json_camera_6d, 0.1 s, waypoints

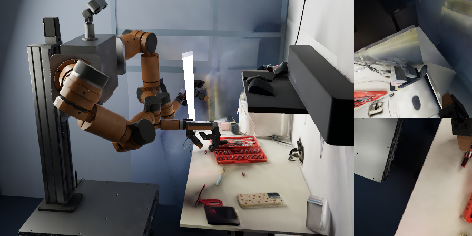R 145 145 2013, 6 95 30, -89 -9 45, 36, tips -95 -77 145, -95 -113 149, -71 -131 146, -38 -91 41, -19 -109 34. L 158 -121 2445, 93 37 1, 1 -5 100, 151, tips -94 46 167, -183 207 116, -159 231 111, -37 91 43, -19 109 34. Camera 857, 0 -94 -34
{"right": {"position": [0.145, 0.145, 2.013], "rotation": [-0.450, 0.293, -0.844, -0.891, -0.088, 0.445], "gripper": 0.036, "thumb": [-0.095, -0.077, 0.145], "index": [-0.095, -0.113, 0.149], "middle": [-0.071, -0.131, 0.146], "ring": [-0.038, -0.091, 0.041], "little": [-0.019, -0.109, 0.034]}, "left": {"position": [0.158, -0.121, 2.445], "rotation": [-0.374, 0.926, 0.048, 0.006, -0.049, 0.999], "gripper": 0.151, "thumb": [-0.094, 0.046, 0.167], "index": [-0.183, 0.207, 0.116], "middle": [-0.159, 0.231, 0.111], "ring": [-0.037, 0.091, 0.043], "little": [-0.019, 0.109, 0.034]}}

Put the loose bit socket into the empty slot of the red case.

{"right": {"position": [0.146, 0.149, 2.014], "rotation": [-0.451, 0.293, -0.843, -0.891, -0.088, 0.446], "gripper": 0.035, "thumb": [-0.095, -0.078, 0.145], "index": [-0.095, -0.113, 0.149], "middle": [-0.071, -0.131, 0.146], "ring": [-0.038, -0.091, 0.042], "little": [-0.019, -0.109, 0.034]}, "left": {"position": [0.158, -0.121, 2.445], "rotation": [-0.374, 0.926, 0.048, 0.006, -0.049, 0.999], "gripper": 0.151, "thumb": [-0.094, 0.046, 0.167], "index": [-0.183, 0.207, 0.115], "middle": [-0.159, 0.231, 0.111], "ring": [-0.037, 0.091, 0.042], "little": [-0.019, 0.109, 0.034]}}
